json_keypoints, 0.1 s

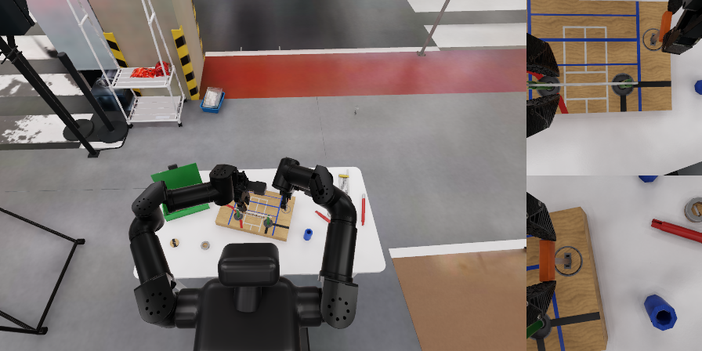R 518 -164 113, -2 -2 -100, -90 43 1, 50. L 467 33 186, -2 -16 -99, -96 28 -3, 23. Camera -108 -42 1327, 55 -1 -84, -2 -100 -1
{"right": {"points": [519.4, -161.9, 233.0, 548.9, -179.1, 112.8, 486.1, -149.2, 113.2]}, "left": {"points": [469.3, 52.4, 304.1, 446.6, 39.1, 185.1, 487.7, 27.3, 186.2]}}

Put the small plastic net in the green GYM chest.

{"right": {"points": [519.4, -161.9, 233.0, 529.7, -170.0, 112.9, 505.3, -158.3, 113.1]}, "left": {"points": [472.4, 42.2, 285.2, 446.4, 25.7, 167.1, 488.9, 13.9, 167.6]}}
